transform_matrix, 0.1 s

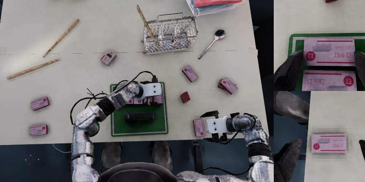R 169 -265 69, -5 57 -82, 100 7 -1, 79. L 307 -86 27, 1 -72 -69, -100 -2 1, 68. Camera 149 7 863, 21 -1 -98, -1 -100 1
right matrix: -0.050 0.997 -0.052 0.169 0.821 0.071 0.566 -0.265 0.569 -0.014 -0.822 0.069; gripper: 0.079
left matrix: 0.018 -1.000 0.010 0.307 -0.694 -0.020 -0.720 -0.086 0.720 0.006 -0.694 0.027; gripper: 0.068

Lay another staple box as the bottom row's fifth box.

right matrix: -0.054 0.997 -0.051 0.170 0.821 0.074 0.567 -0.268 0.569 -0.011 -0.822 0.040
left matrix: 0.011 -1.000 0.008 0.306 -0.700 -0.013 -0.714 -0.083 0.714 0.003 -0.700 0.020; gripper: 0.055
